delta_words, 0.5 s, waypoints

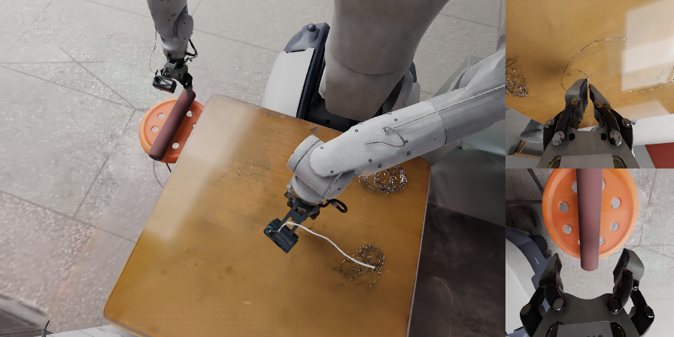R -272 946 700, -14 92 -37, -94 0 35, 97. L 109 761 209, -5 100 -6, -75 0 66, 1. Camera 816, 0 92 39, 100 0 0

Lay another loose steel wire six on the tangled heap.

R right 0 tipaway 0 open 1 L right 130 up 11 near 70 ccw 8 close 1
